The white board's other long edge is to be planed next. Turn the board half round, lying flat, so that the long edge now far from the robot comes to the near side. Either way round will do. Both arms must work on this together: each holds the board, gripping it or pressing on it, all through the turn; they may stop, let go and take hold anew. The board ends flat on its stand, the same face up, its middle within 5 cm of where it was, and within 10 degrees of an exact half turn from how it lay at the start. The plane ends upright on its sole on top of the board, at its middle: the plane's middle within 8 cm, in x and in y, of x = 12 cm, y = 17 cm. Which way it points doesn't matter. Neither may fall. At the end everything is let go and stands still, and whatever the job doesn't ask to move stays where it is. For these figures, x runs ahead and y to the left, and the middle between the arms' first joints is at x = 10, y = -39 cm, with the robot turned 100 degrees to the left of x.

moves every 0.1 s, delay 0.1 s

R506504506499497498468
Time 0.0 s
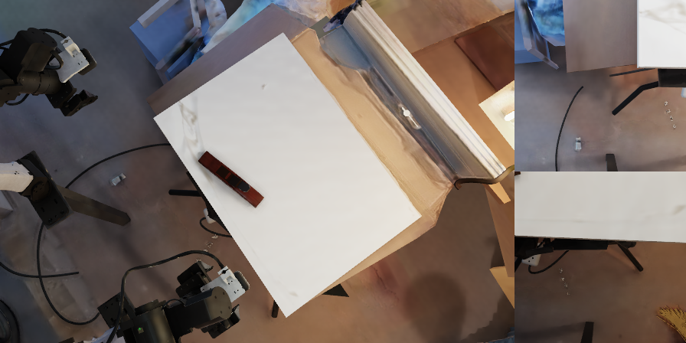C580 R484781235538588527558499419094 L404780346538588528557501418094

R512507512498494496468
R520513523496489492484
R526517531495485490500
R527514528495486489500
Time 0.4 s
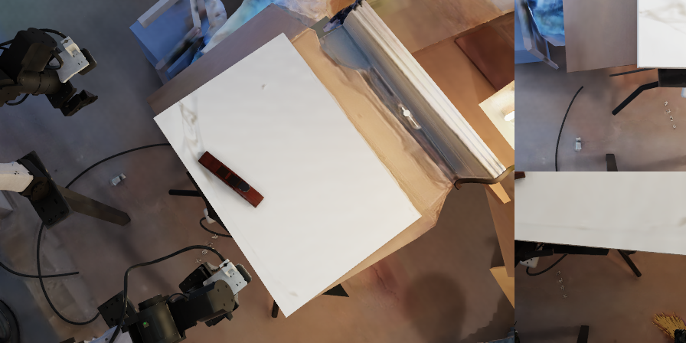C580 R486784240538588528564497423063 L404780346538588528557501418094

R529513530495486487500
R528512532495486485500
R524511530495487486500
R523512532495486485500
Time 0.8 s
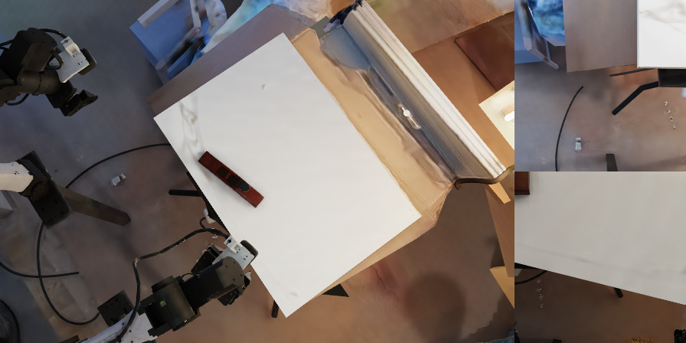C580 R492791251541586531576487436063 L404780346538588528557501418094

R524513534495486484500
R520511532496487485500
R519512535496487485500
R518512537496486484500
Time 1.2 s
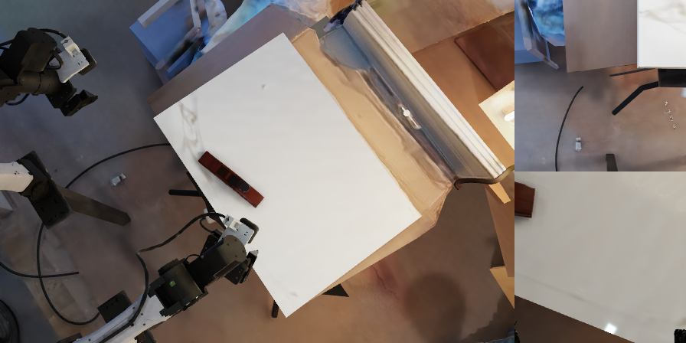C580 R495796259545583533582477447063 L404780346538588528557501418094

R515510533497488485500
R513512535496487484500
R511512537497487483500
R509510535497488484500
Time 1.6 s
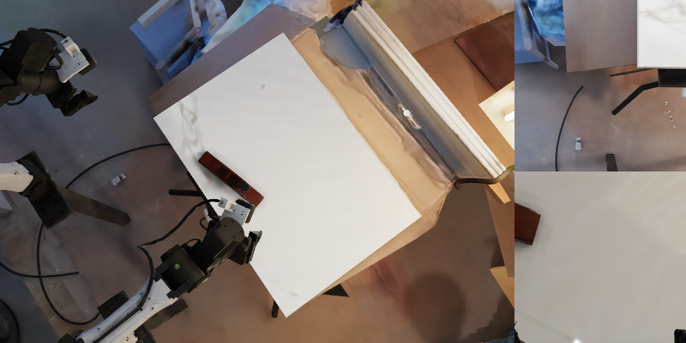C580 R497802270549579538585465462063 L404780346538588528557501418094

R507512536497488484500
R506511538498488483500
R505509534498489484500
R501510536498488484500
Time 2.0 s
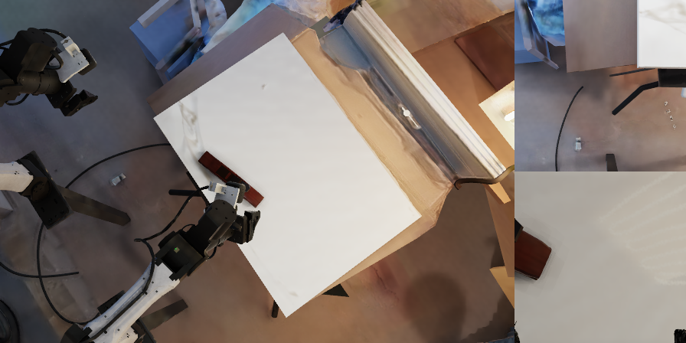C580 R495808281552574542586454476063 L404780346538588528557501418094

R499511537499488482500
R498509533499489484500
R495510534499489483500
R493509535500489482500
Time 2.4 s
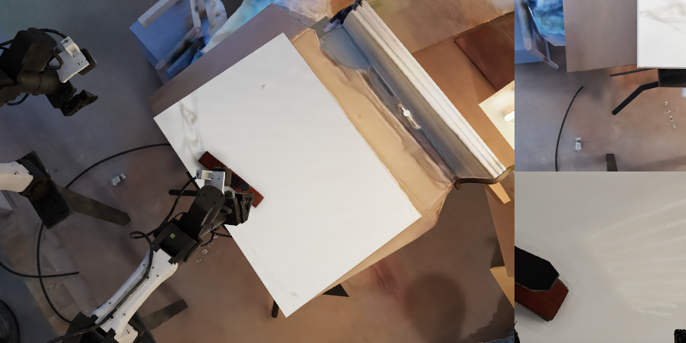C580 R491814290554570547582443490063 L404780346538588528557501418094

R493507532501490483500
R489508532501489483500
R487507532501489482500
R487505529501490483500
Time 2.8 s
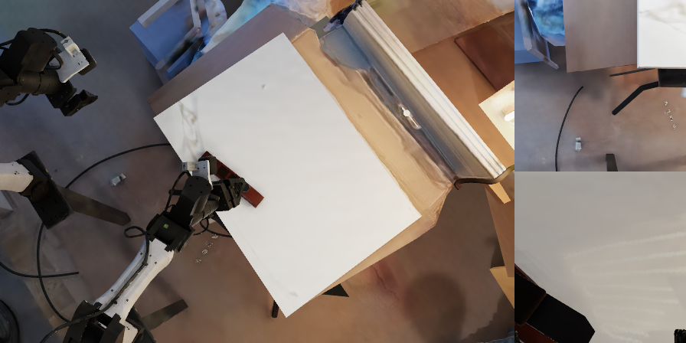C580 R485820299556563554574433502063 L404780346538588528557501418094

R483506529501490483500
R481506527502490482500
R482505524503491483500
R478506523503490483500
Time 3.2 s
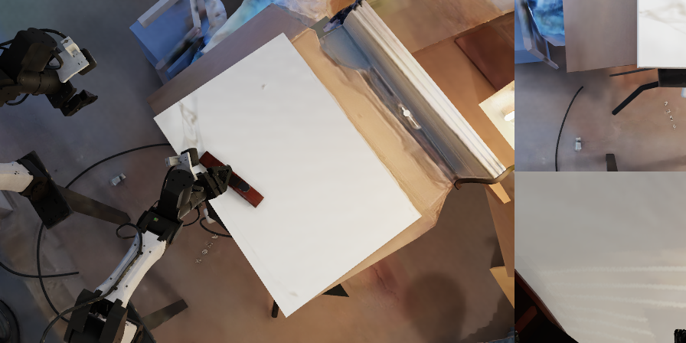C580 R478825306555558560565425512063 L404780346538588528557501418094

R476504522504490482500
R477501520504491483500
R473502518504491482500
R471501515505491482500
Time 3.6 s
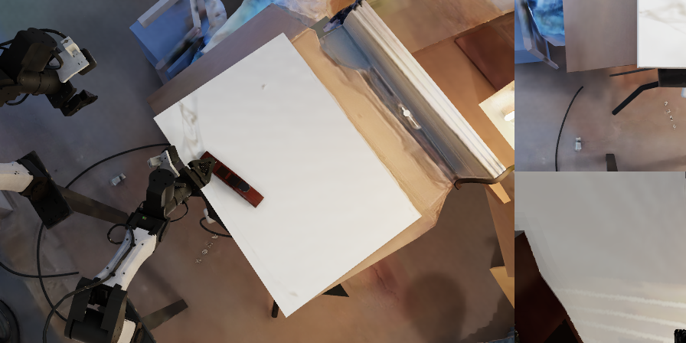C580 R466830311554550567551417522063 L404780346538588528557501418094

R472501512506492483500
R470502509506492483500
R471500507507493483500
R471499505507493483500
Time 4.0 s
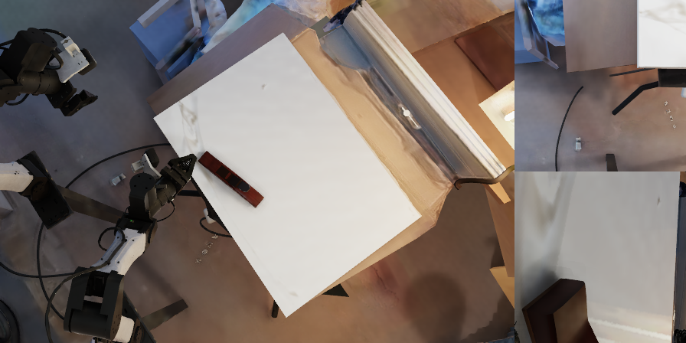C580 R456835313552544573538411527063 L404780346538588528557501418094

R482495505507496487500
R486492502508497489500
R489490500508498490500
R486494497507498491500
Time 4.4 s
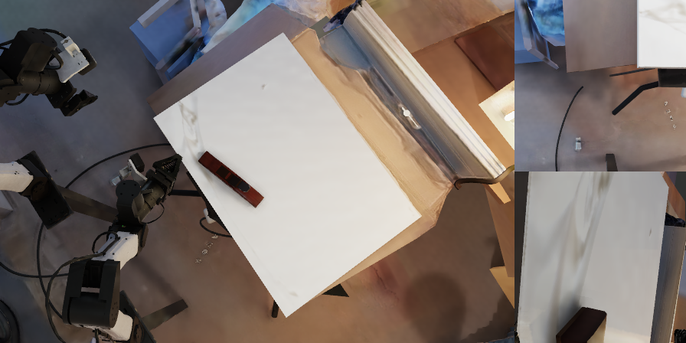C580 R448837313550536579524407527063 L404780346538588528557501418094

R487496497506498492500
R490495498506499493500
R493494499506500494500
R493494499505500495500
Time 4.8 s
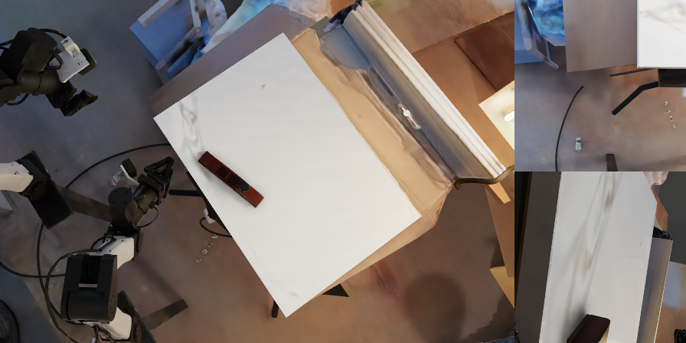C580 R443839312548531582517405526063 L404780346538588528557501418094

R493495498505500496500
R494496497504500496500
R494498497504500496500
R497497498504501497500
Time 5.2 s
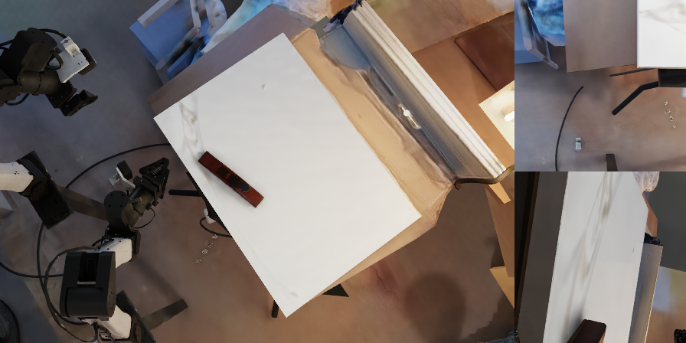C580 R441839311547529583513404526063 L404780346538588528557501418094

R499496499504501498500
R501494500504502498500
R501495500504502499500
R501496499503502499500
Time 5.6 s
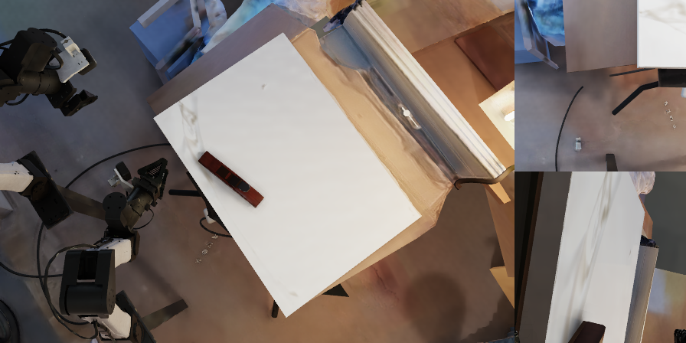C580 R440839311547528584512404525063 L404780346538588528557501418094

R501496499503502499500
R500497499
hold
hold
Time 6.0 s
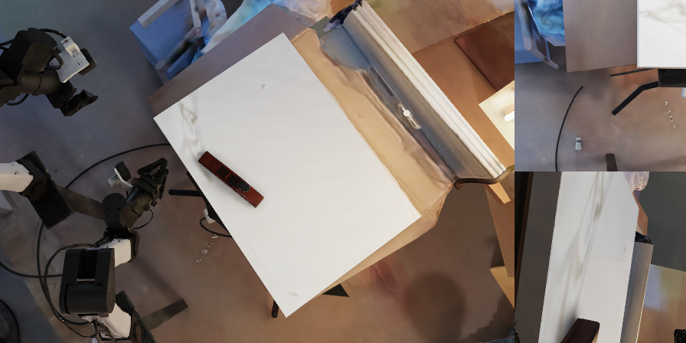C580 R440838311549525584512403522063 L404780346538588528557501418094

hold
hold
R500510501
R501519503
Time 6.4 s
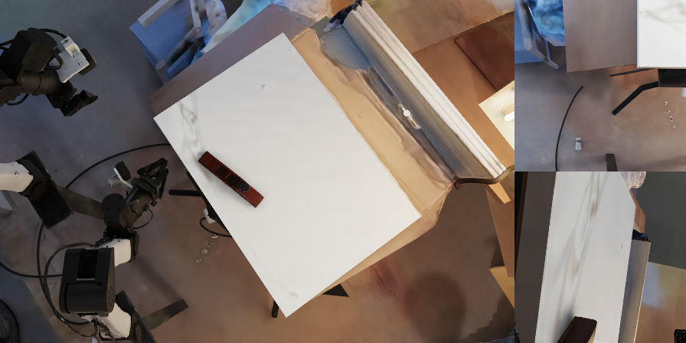C580 R440838311549524584512403521063 L404780346538588528557501418094

R502532505
R504536508
R504521510503499500500
R507504520506499501500
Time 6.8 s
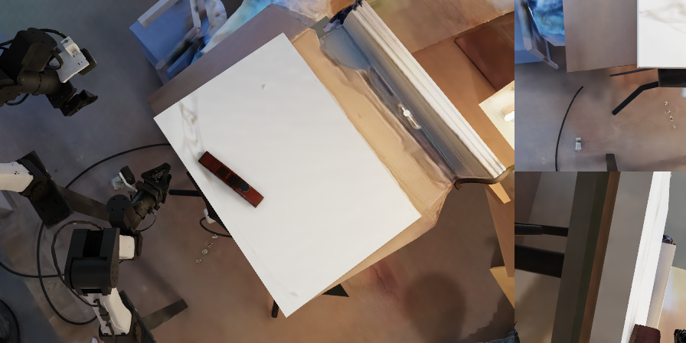C580 R440855309549531581511405530063 L404780346538588528557501418094

R510491529509499501500
R514491535508499501500
R515499533504498501500
R512502527502497501500
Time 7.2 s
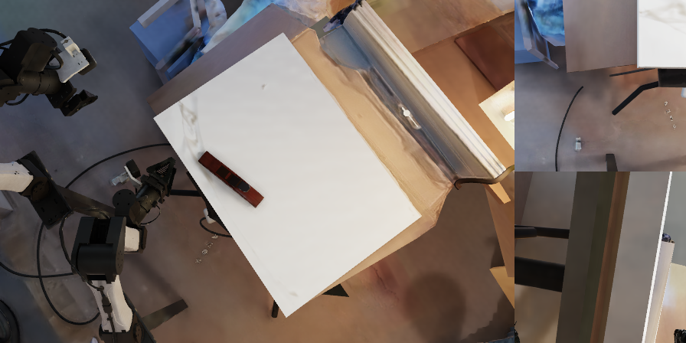C580 R444853316551526582511403523063 L404780346538588528557501418094

R509502523501497501500
R504504516499497501500
R501504511499497501500
R501504508498497501494
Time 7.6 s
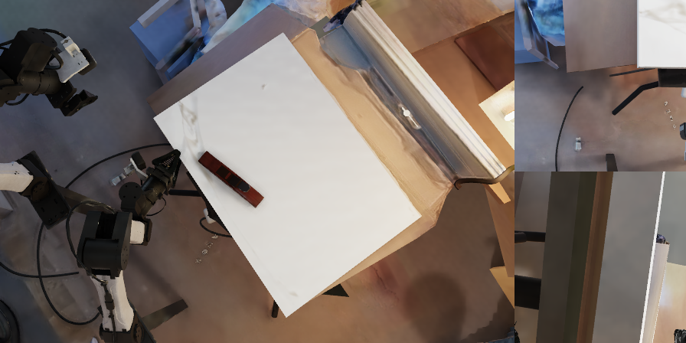C580 R446853321551523583511403520063 L404780346538588528557501418094

R501504507498497501494
R501504507498497501488
R501502508499497501488
R501500508500498501488
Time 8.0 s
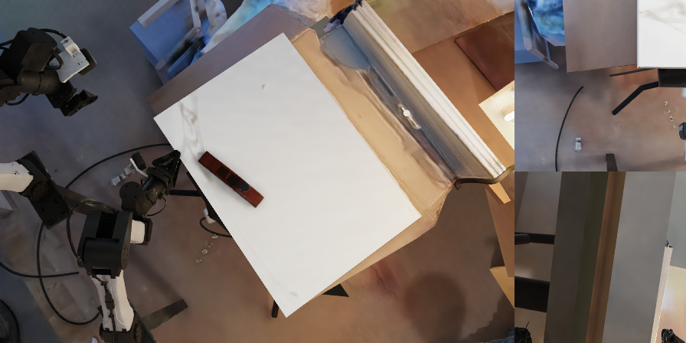C580 R446854321550525583511403522051 L404780346538588528557501418094

R501497507501499501488
R501497507501499501494
R501497507501499501494
R498497507501499501494
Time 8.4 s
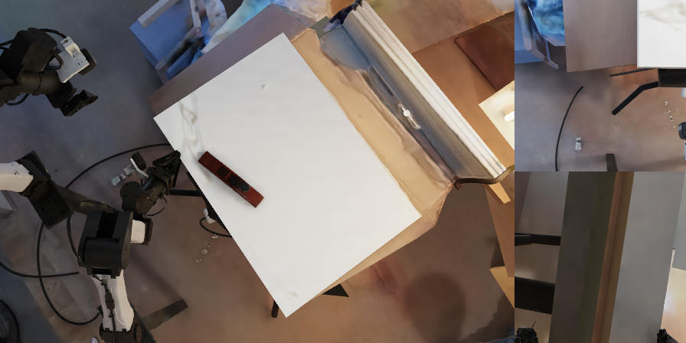C580 R446855321550525583511403523048 L404780346538588528557501418094

R495498508501499501504
R488497509
R480497510
R470498511
R459498512
R446498513501496501500
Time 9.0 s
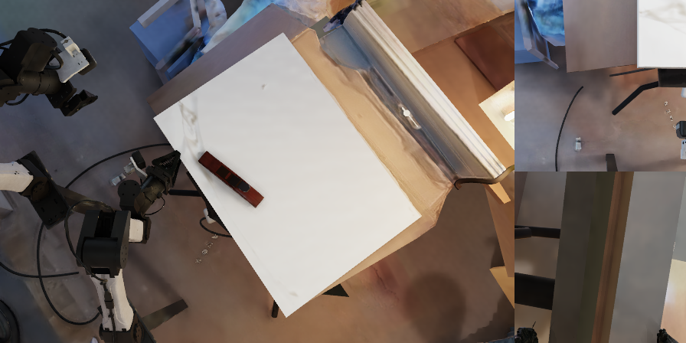C580 R446855321555525580511403522048 L404780346538588528557501418094

R432498515501492502500
R420498516501489503500
R422498516501485503500
R424498515501480504500
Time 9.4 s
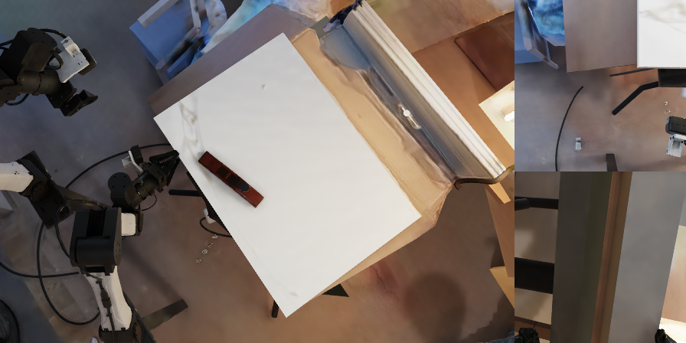C580 R443854321564523573512403521046 L404780346538588528557501418094

R425499513500482504504
R459499506500495503500
R471498505500502502504
R470499502500503501504
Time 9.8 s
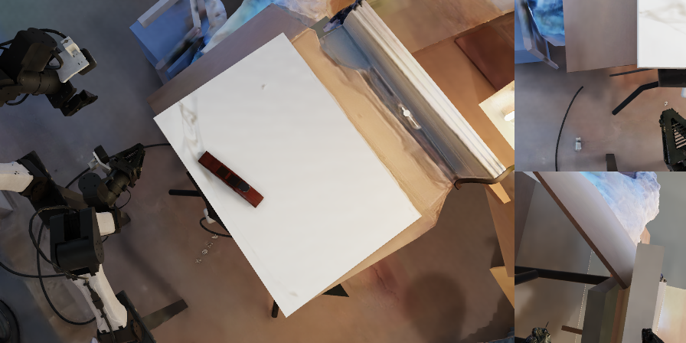C580 R420854326547525585510403523038 L404780346538588528557501418094

R470502499499503500504
R483505495498505500504
R492507494498506500504
R499508493498506500504
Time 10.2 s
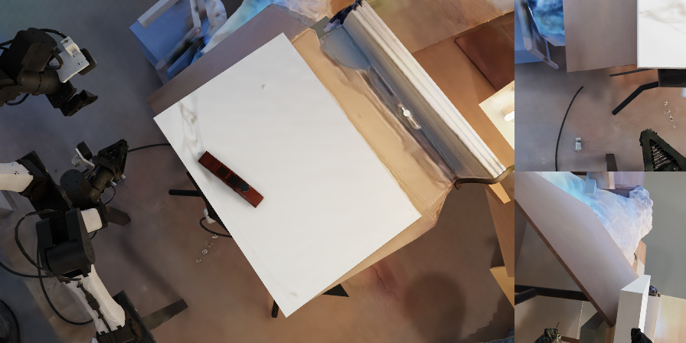C580 R409852328545524586511403521028 L404780346538588528557501418094

R501507493498505499504
R502506493498504499536
R501505494498503499538
R501505494498503500520
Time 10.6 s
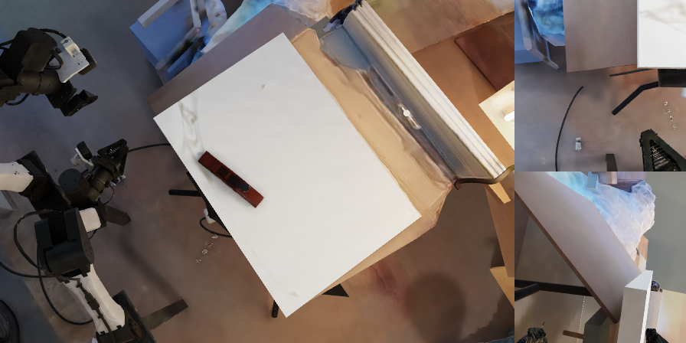C580 R409853328546524585511403521051 L404780346538588528557501418094

R501505494498503500500
R500504495499503500500
R500503496
R496500491
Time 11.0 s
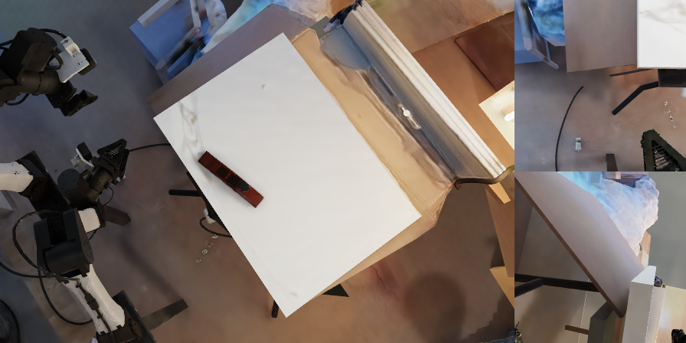C580 R409854327548525584511403522061 L404780346538588528557501418094

R492498485
R486492475
R484486467
R488480471
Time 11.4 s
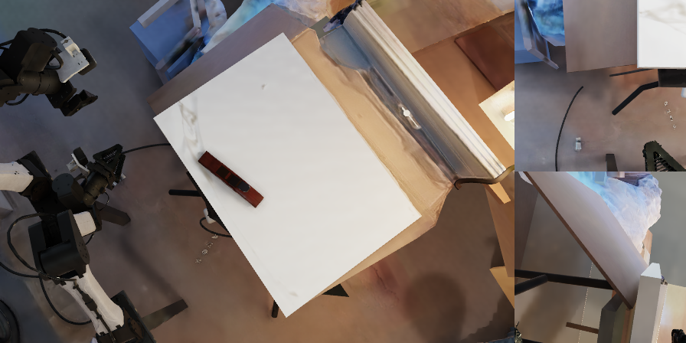C580 R406856322548526583510404524061 L404780346538588528557501418094

R493452482504501501500
R498433488504502502500
R502443492503502501500
R503464494
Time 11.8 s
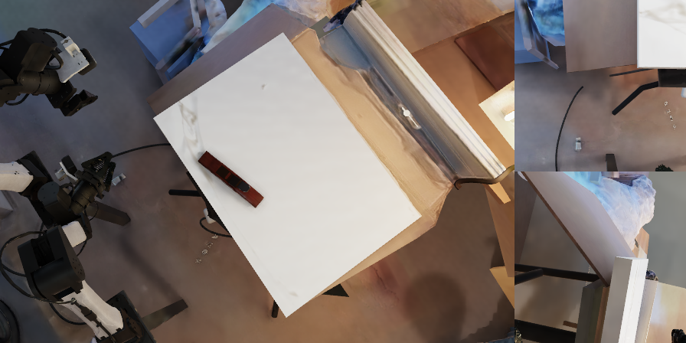C580 R402840317548524584512403520061 L404780346538588528557501418094

R504493493
R504505493496500498500
R503502494
R503500495
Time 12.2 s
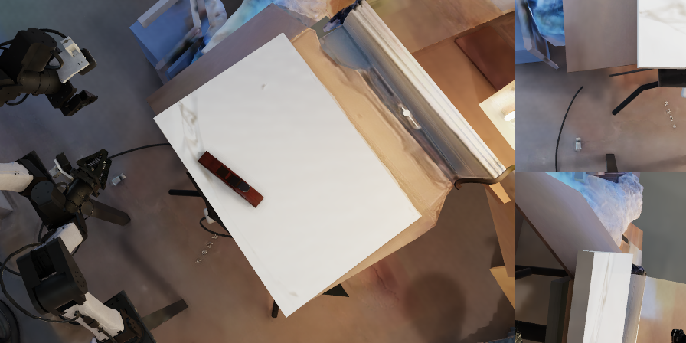C580 R402838316549524584512403521061 L404780346538588528557501418094

R502499496
R501496498
R500494500
R500493500
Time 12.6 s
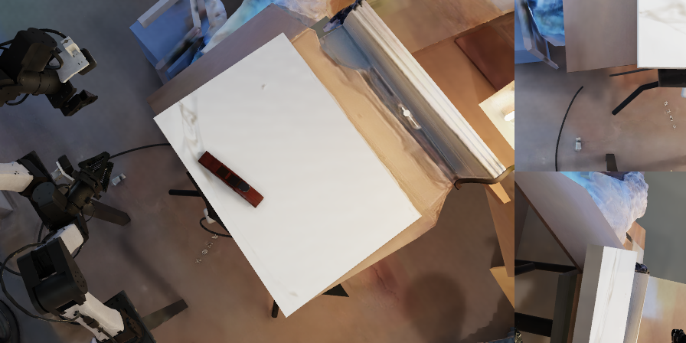C580 R403840315549525583510403523061 L404780346538588528557501418094

R500494501
R500495501
R500498501
hold
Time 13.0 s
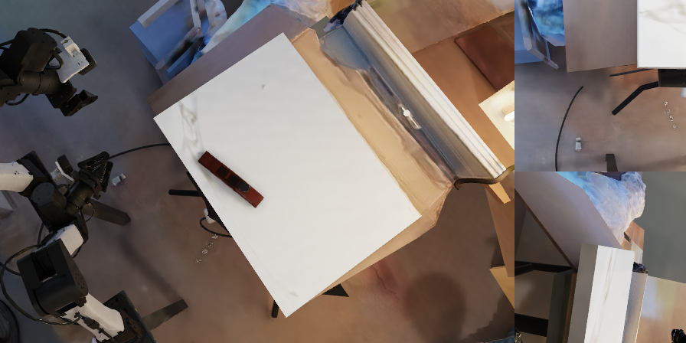C580 R403838315549525584511403522061 L404780346538588528557501418094

hold
R504496503498499502517 L506505504498498497460
R508493504496499504517 L512510508496497494460
R514489504492497508509 L522518515493494490471
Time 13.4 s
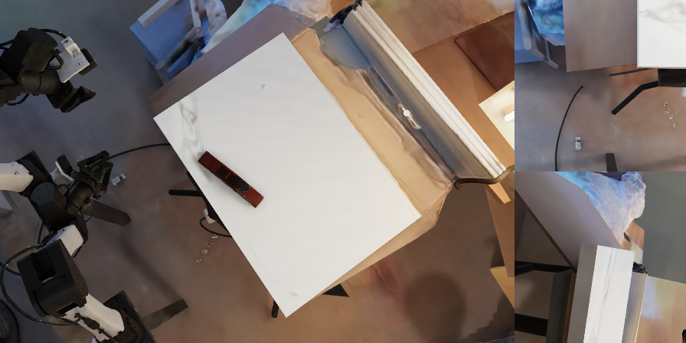C580 R403838315549525584511403523073 L404781346538588527557500418065

R520488504489497511500 L530522520491491485491
R516494503489497510500 L530517520492492486495
R513498501487496511500 L532518521491492483500
R512501500485495512500 L534518523491491481500
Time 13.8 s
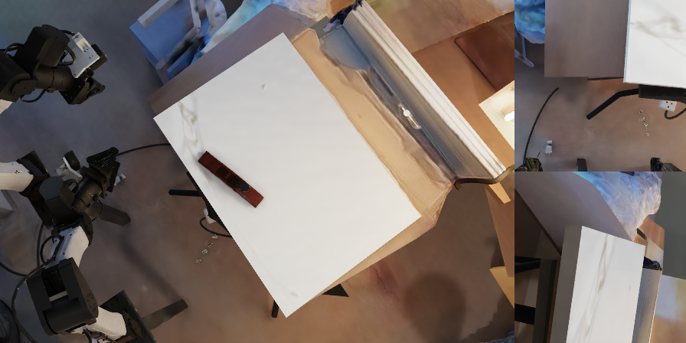C580 R411832315546536581520407530077 L411789351545587522563487424046

R508500500488496511500 L528515519492493484500
R511495500488497513500 L529518519491493483500
R511495499487496514500 L530519521490492480500
R514494498485496516500 L529526521487491478500
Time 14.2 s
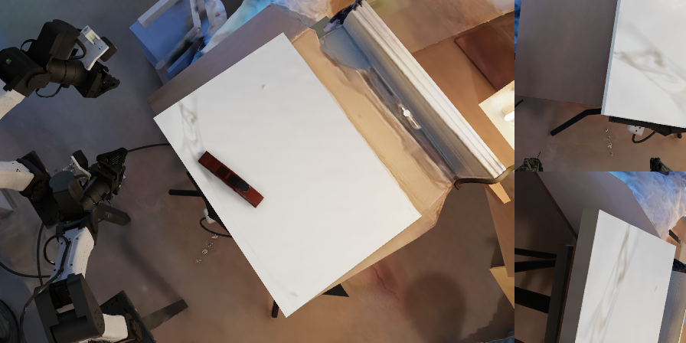C580 R415831314541548577528412540077 L416796355553583519567473430046

R518492497484497517500 L529528521486491477500
R515492498483496518500 L528526519486491477500
R513494497483495518500 L527523517486492476500
R511496496482494519500 L523521514486493476500
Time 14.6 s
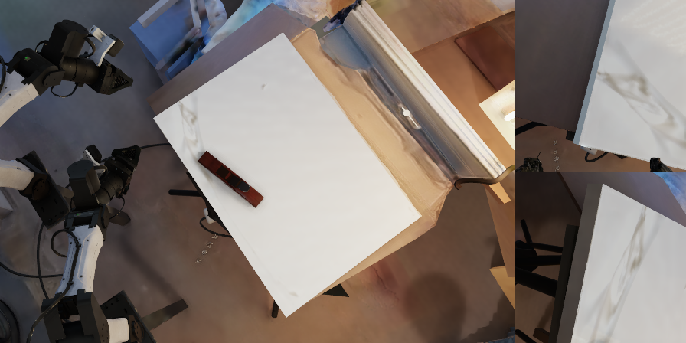C580 R425826314533565569541425551077 L422810359565575512568450446046

R510496494482494519500 L520521512486493475500
R509495495482494519500 L515520507485494476500
R508497497482493519500 L513519504485495476500
R508504498481492519500 L509517500485496476500
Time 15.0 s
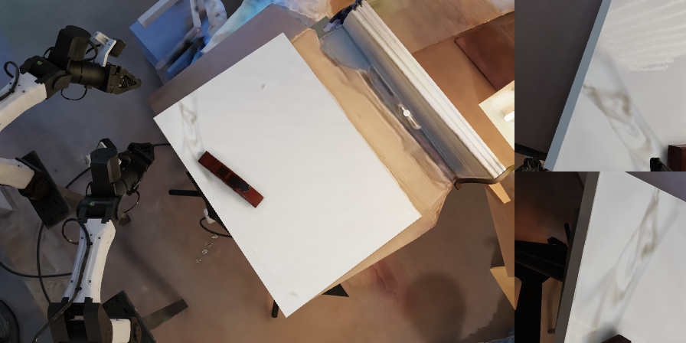C580 R432819314521576561553438558077 L424822360577564507561430463046

R507512498479492519500 L506516496485497476500
R506516498478492519500 L502513491484498476500
R505513499478492520500 L500510487484499476500
R506510500479492520500 L496507481484501477500
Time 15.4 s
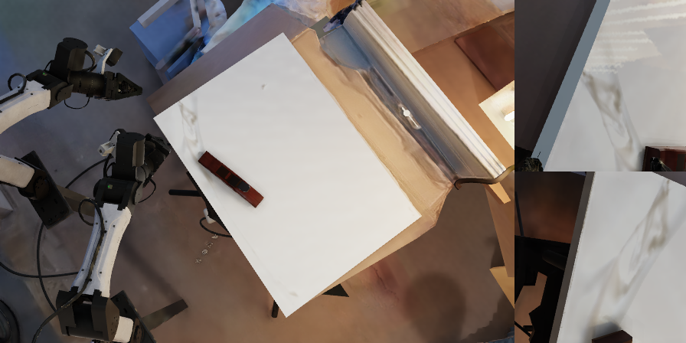C580 R438818316510585551559453566077 L422830357586551502551416479046

R506510499479492521500 L493505477484502477500
R504513496479492521500 L495508479487503480500
R500516493480493520500 L498510484491503483500
R497518490482493518500 L501509489495504486500
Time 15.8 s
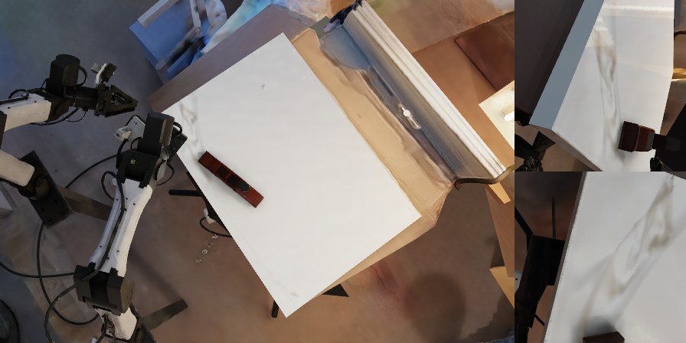C580 R445816321495592539563473573077 L419839349593535495535406499046

R494517487484494517500 L503506495499503489500
R493516488486494515500 L503504499502503491500
R493515489488495514500 L503503500503502493500
R493515490489496513500 L503504499503502495500
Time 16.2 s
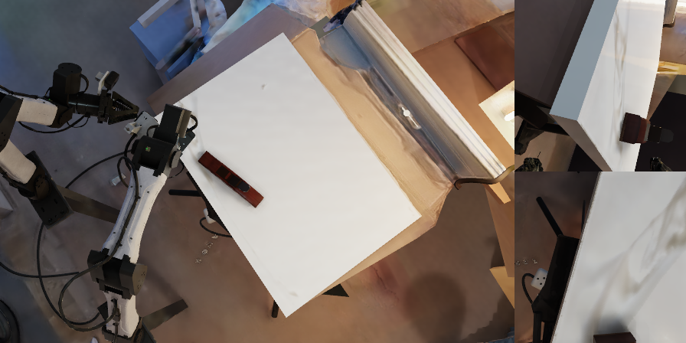C580 R446816320486594531563484576077 L420843348595530494530405502046

R493516491490496512500 L502504498502502496500
R494515492491497511500 L502504498502502496500
R495515493492497511500 L502505497501502496500
R495514494492497511500 L502507496501502497500
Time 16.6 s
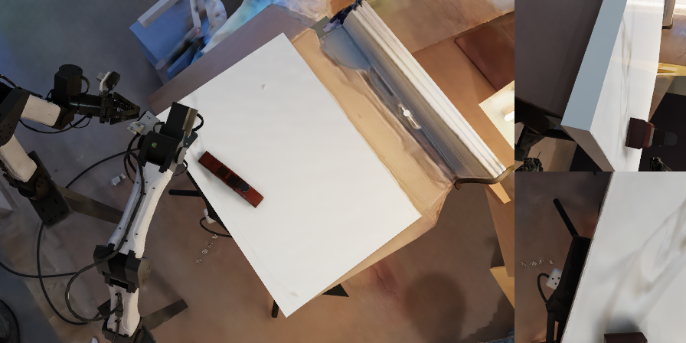C580 R447817319482595527563490577077 L420846348596528495529404500046

R495514495492497510500 L502504496501503497500
R494515494493497509500 L501501497501503497500
R492515493493497509500 L501499497501503497500
R492515493494497508500 L501499496501503497500
